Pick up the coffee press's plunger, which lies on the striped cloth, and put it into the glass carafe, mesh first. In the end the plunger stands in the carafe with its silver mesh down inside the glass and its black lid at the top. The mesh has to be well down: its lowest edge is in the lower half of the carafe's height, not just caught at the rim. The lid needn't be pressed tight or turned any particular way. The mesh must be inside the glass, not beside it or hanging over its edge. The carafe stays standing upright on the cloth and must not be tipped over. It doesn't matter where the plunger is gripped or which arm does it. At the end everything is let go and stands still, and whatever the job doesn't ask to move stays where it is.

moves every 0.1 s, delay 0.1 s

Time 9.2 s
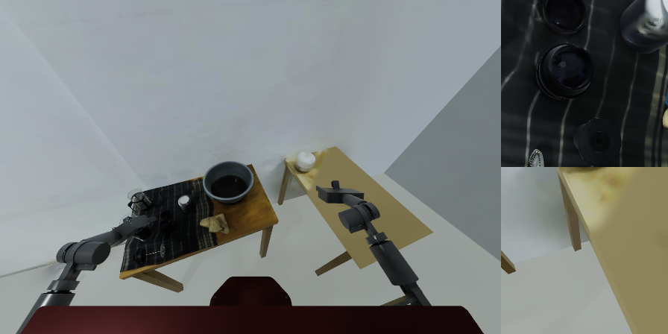C547 R594664368502566575600501497074e599627248 L379680328504580560580461546074e388626220 E500547

L470506468491483481500
L472507470491483481500
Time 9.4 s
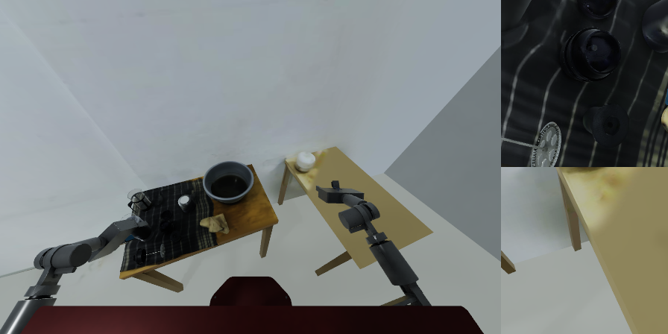C547 R594664368502566575600501497074e599627248 L371682319510584554563453562074e383623217 E500547

L474508472491482481500
L475509473492482481500
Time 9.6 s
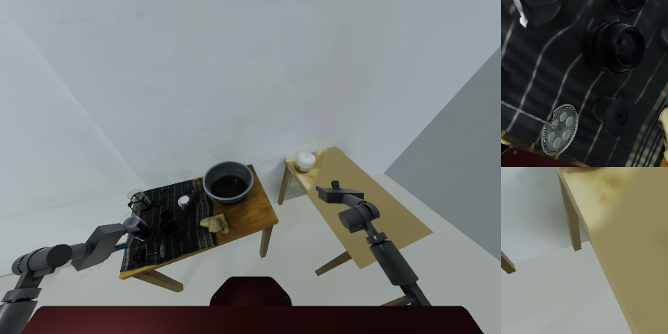C547 R594664368502566575600501497074e599627248 L367683314514585550551450570074e380622217 E500547

L477510475492483481500
L477511476491483481500
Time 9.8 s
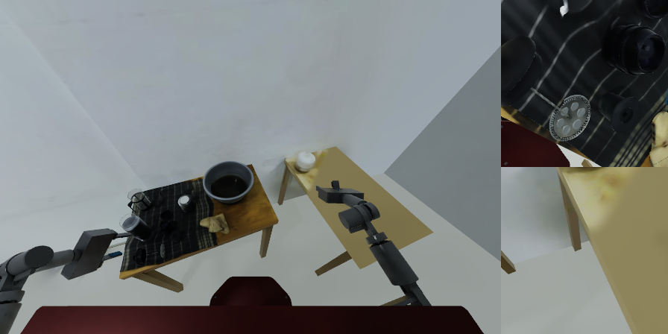C547 R594664368502566575600501497074e599627248 L361686308520586547533449580074e377620217 E500547

L480511478491482481500
L481512480491482481500
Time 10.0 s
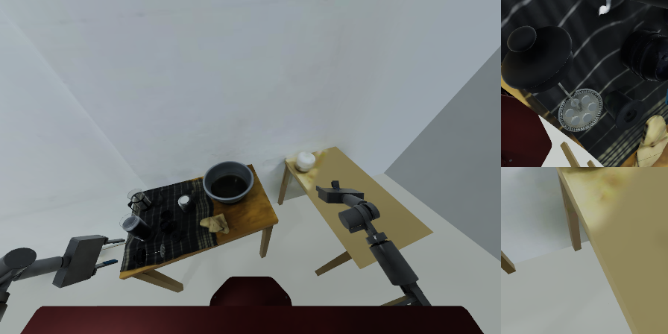C547 R594664368502566575600501497074e599627248 L357689303527586544514452586074e374619218 E500547

L484511484493484483500
L487510488494486484500
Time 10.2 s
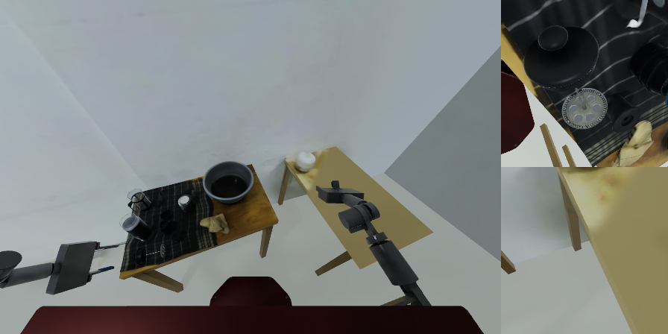C547 R594664368502566575600501497074e599627248 L353692298533585542496457590074e371617221 E500547

L492507492495490488500
L494503496497493493500
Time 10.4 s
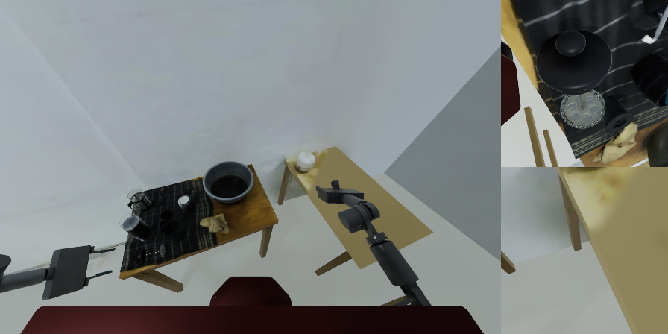C547 R594664368502566575600501497074e599627248 L351694295538583541483463591074e368616224 E500547

L497502498498496497500
hold
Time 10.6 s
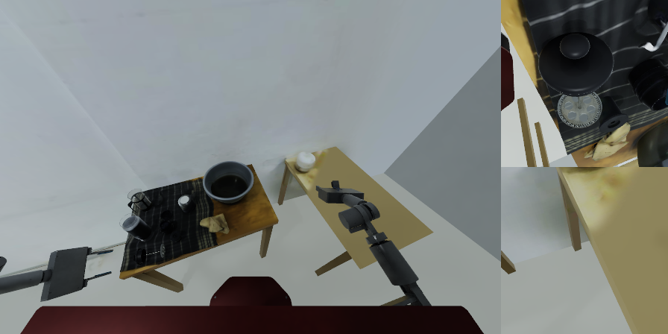C547 R594664368502566575600501497074e599627248 L349695295540582541477465591074e367615225 E500547

hold
hold
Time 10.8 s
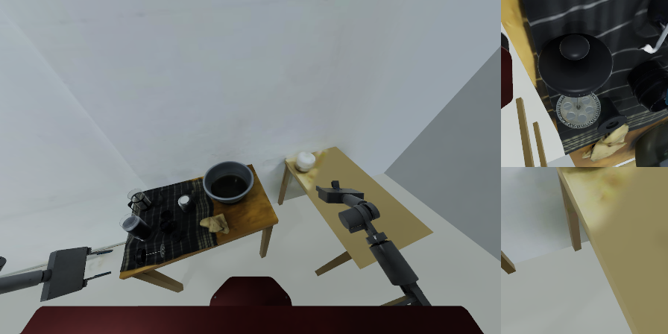C547 R594664368502566575600501497074e599627248 L349695295540582541476466591074e367615225 E500547

hold
L506505504500500500493
L511510508500500500493
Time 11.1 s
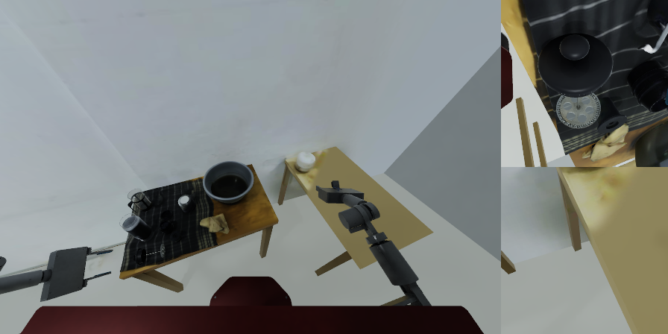C547 R594664368502566575600501497074e599627248 L350695295540582541477466591072e367615225 E500547

L516516511500500499490
L518521513500500499491
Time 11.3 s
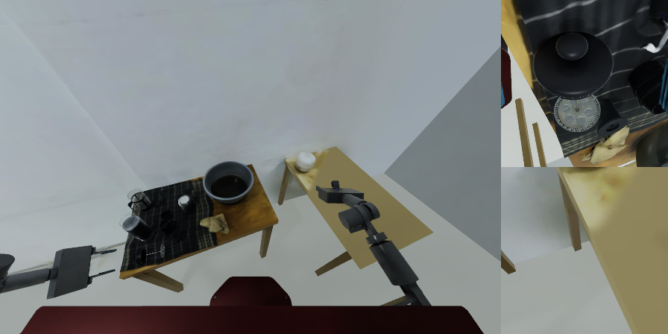C547 R594664368502566575600501497074e599627248 L353699298540582541476466591064e369617227 E500547

L517524513500500500489
L515526512500500500492
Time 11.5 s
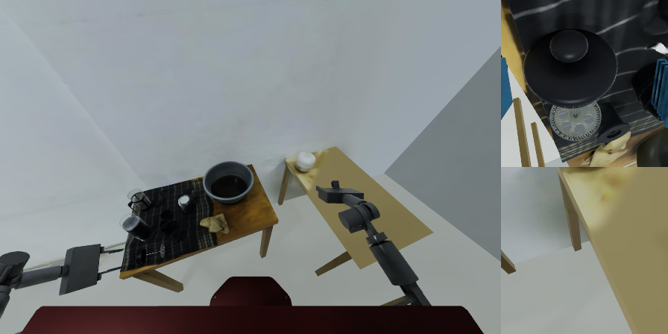C547 R594664368502566575600501497074e599627248 L357704300540582541476466591056e371618230 E500547

L511524509500500500490
L508521507500500500491
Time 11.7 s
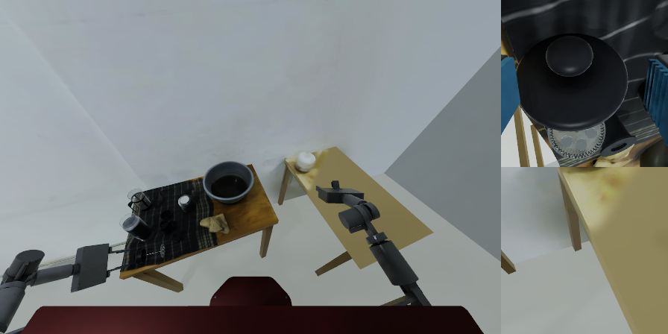C547 R594664368502566575600501497074e599627248 L359708302540582541476466591052e372619233 E500547

L506516506
L504511505
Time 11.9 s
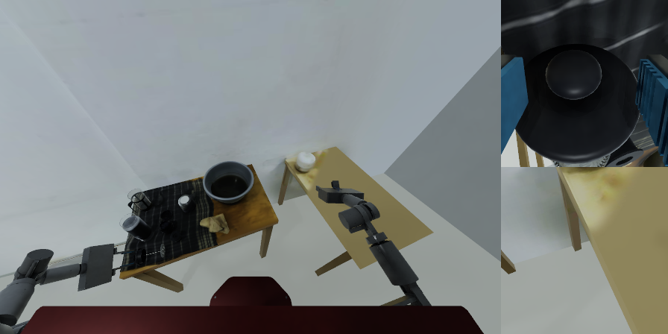C547 R594664368502566575600501497074e599627248 L360713303540582541476466591048e372619236 E500547

L503508503
L502506502
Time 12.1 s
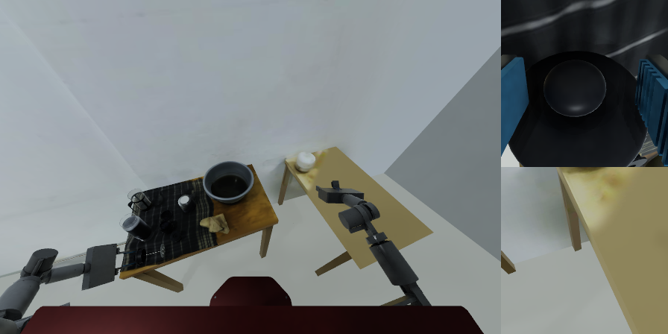C547 R594664368502566575600501497074e599627248 L361715304540582541476466591047e372619238 E500547

L501503501
hold
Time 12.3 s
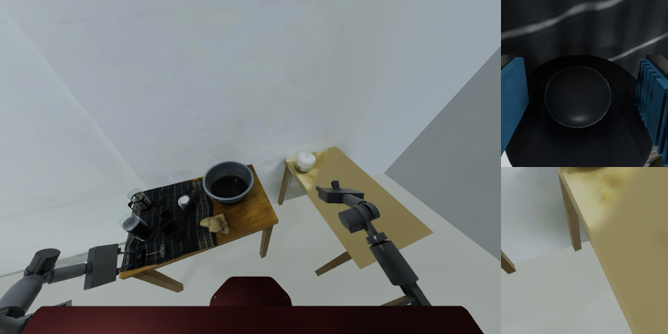C547 R594664368502566575600501497074e599627248 L361716304540582541476466591047e373619239 E500547

hold
hold
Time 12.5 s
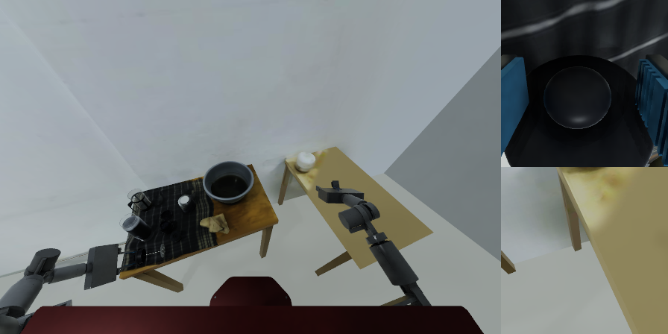C547 R594664368502566575600501497074e599627248 L361716304540582541476466591047e373619239 E500547

L500500500500500500460
L500500501500500500460
